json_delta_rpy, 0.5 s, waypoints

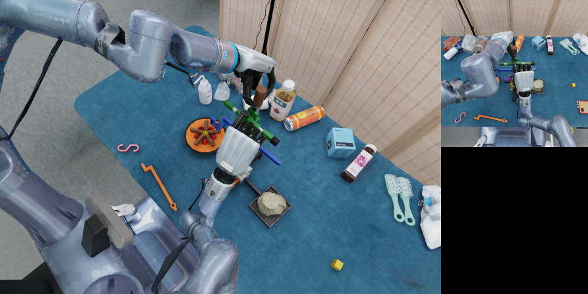R 467 -11 331, 84 53 -13, 14 1 99, 11, tips -6 98 109, -21 113 140, -24 79 88, -41 80 80, -57 82 66. L 497 -15 376, -11 -51 -85, 99 3 -14, 23, tips 0 98 119, 19 118 148, 19 78 80, 37 82 73, 54 83 64. Camera 181 -221 850, 32 34 -89, 73 -68 0

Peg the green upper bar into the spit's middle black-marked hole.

{"right": {"position": {"x": 1.3, "y": -1.8, "z": -0.5}, "rotation": {"roll": 0.2, "pitch": 0.2, "yaw": -0.3}, "grip": 0.00, "thumb": {"thumb_x": -0.1, "thumb_y": -0.1, "thumb_z": 0.4}, "index": {"index_x": 0.0, "index_y": 0.3, "index_z": 0.1}, "ring": {"ring_x": 0.1, "ring_y": 0.0, "ring_z": -0.2}, "little": {"little_x": 0.0, "little_y": 0.0, "little_z": -0.1}}, "left": {"position": {"x": -0.4, "y": -1.2, "z": 0.4}, "rotation": {"roll": -0.1, "pitch": 0.0, "yaw": -0.1}, "grip": 0.35, "thumb": {"thumb_x": 0.0, "thumb_y": -0.1, "thumb_z": 0.3}, "index": {"index_x": 0.1, "index_y": 2.0, "index_z": 0.6}}}
